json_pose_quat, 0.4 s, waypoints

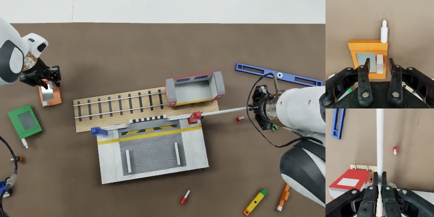R 565 -279 176, 18 1 -98, -97 -15 -18, 8. L 674 431 29, -22 -7 -97, 23 -97 1, 43. Camera 454 15 873, 15 -1 -99, 0 -100 1
{"right": {"position": [0.565, -0.279, 0.176], "rotation": [0.063, -0.755, 0.650, -0.063], "gripper": 0.008}, "left": {"position": [0.674, 0.431, 0.029], "rotation": [0.020, 0.987, 0.115, -0.114], "gripper": 0.043}}

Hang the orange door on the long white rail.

{"right": {"gripper": 0.000}, "left": {"position": [0.675, 0.431, 0.028], "rotation": [0.019, 0.987, 0.116, -0.111], "gripper": 0.000}}
